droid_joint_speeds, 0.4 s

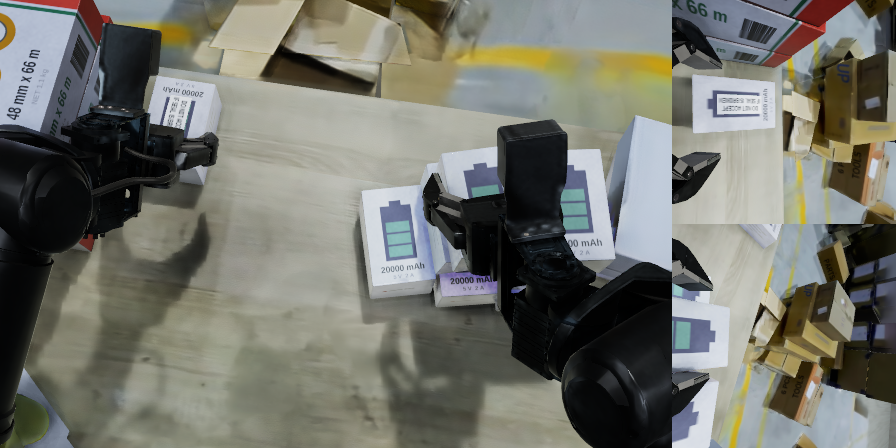R joints -1 -21 22 -125 -41 62 -30, 448 -90 180, 74 23 -64, 30 -95 0, 84. L joints -6 15 -2 -107 35 77 21, 473 250 99, 55 -1 -83, -2 -100 0, 85. Camera 156 5 899, 29 5 -95, 17 -99 0

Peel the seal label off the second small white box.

[0.02, -0.02, 0.10, 0.00, -0.04, -0.08, -0.11, 0.21, 0.04, 0.18, 0.16, -0.37, 0.74, 0.40, 0.17, 0.65]
